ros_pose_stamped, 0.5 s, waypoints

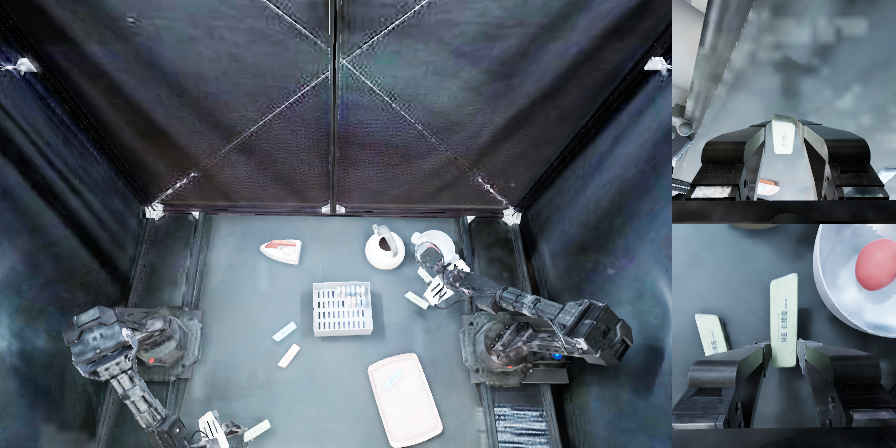R 185 -298 42, 32 20 -92, 66 -75 7, 20. L -234 215 48, 15 -44 -88, 84 53 -12, 20. Camera -211 -2 1252, 44 0 -90, 1 -100 1
right_pose: {position: {x: 0.1853, y: -0.2984, z: 0.0425}, orientation: {x: -0.915, y: -0.354, z: -0.191, w: 0.035}}
right_gripper: {position: 0.0203}
left_pose: {position: {x: -0.2342, y: 0.2145, z: 0.0481}, orientation: {x: 0.459, y: 0.855, z: -0.164, w: 0.179}}
left_gripper: {position: 0.0201}

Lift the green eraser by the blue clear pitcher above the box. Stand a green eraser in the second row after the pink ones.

right_pose: {position: {x: 0.1773, y: -0.2835, z: 0.0507}, orientation: {x: -0.882, y: -0.397, z: -0.245, w: 0.068}}
right_gripper: {position: 0.0000}
left_pose: {position: {x: -0.2194, y: 0.2057, z: 0.0733}, orientation: {x: 0.402, y: 0.884, z: -0.198, w: 0.136}}
left_gripper: {position: 0.0000}
